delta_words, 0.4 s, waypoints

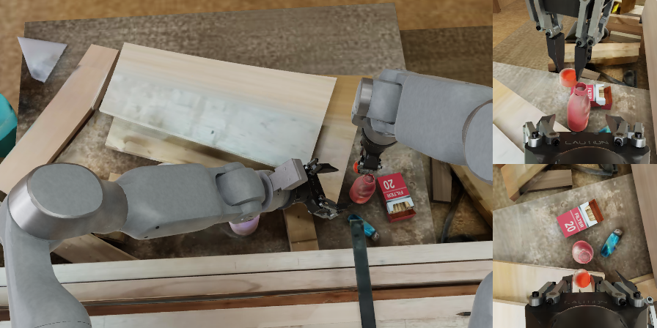R 227 1126 414, 0 100 0, -19 0 -98, 27. L 195 1180 386, 73 64 24, 32 0 -95, 76. Camera 1297, 0 94 35, 100 0 0

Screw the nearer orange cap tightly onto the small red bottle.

R right 2 near 10 ccw 5 close 27 L right 0 tipaway 0 close 1
